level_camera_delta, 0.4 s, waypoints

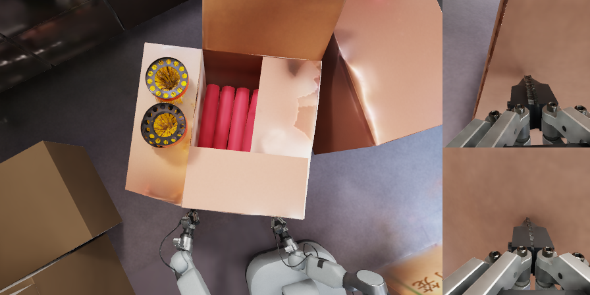R 278 1396 -226, -37 31 88, 83 -32 46, 0. L -134 1318 -188, 18 51 84, 93 -36 2, 0. Camera 1794, 0 100 8, 100 0 0

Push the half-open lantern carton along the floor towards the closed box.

R498501496500500500500 L498503494500500500500
